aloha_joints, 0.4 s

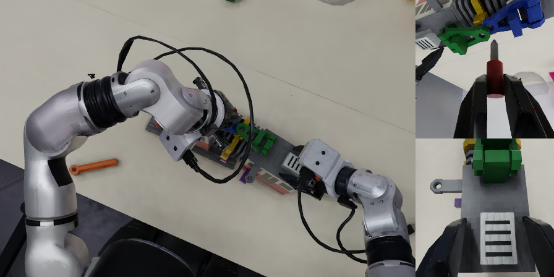R joints -95 -74 108 12 72 -7 55, 315 -115 137, 10 76 -64, 99 -13 0, 51. L joints -114 48 -73 17 21 -65 -59, 324 15 237, 39 -27 -88, 51 86 -3, 15. Camera 105 -42 946, 23 10 -97, 40 -92 0
[-1.988, 0.836, -1.269, 0.301, 0.359, -1.139, -1.024, 0.18, -1.665, -1.296, 1.884, 0.203, 1.256, -0.114, 0.953, 0.62]

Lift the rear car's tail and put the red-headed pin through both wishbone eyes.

[-2.018, 0.806, -1.263, 0.314, 0.393, -1.144, -1.032, 0.00, -1.665, -1.296, 1.884, 0.204, 1.256, -0.114, 0.953, 0.63]
